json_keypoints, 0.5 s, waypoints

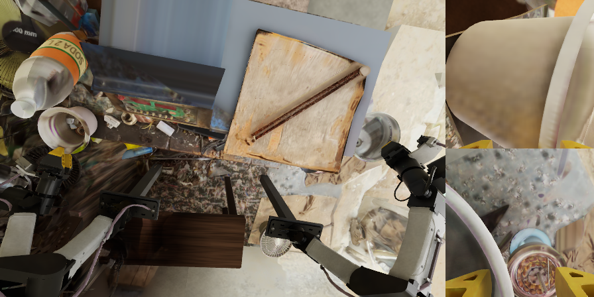R 378 -522 166, 36 -18 -91, -41 -91 2, 33. L 180 516 142, 92 -10 -38, 37 -12 92, 33. Camera 446 83 907, -21 -8 -97, 18 -98 4
{"right": {"points": [334.1, -500.2, 275.8, 388.7, -498.0, 165.8, 367.1, -546.0, 166.7]}, "left": {"points": [70.1, 528.5, 188.4, 190.0, 513.3, 166.4, 170.4, 519.6, 118.0]}}

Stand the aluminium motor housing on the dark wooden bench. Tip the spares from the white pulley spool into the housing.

{"right": {"points": [334.7, -495.2, 271.8, 388.6, -489.0, 161.7, 369.3, -537.2, 161.8]}, "left": {"points": [73.9, 527.2, 193.6, 194.0, 512.2, 172.6, 174.6, 516.2, 124.2]}}
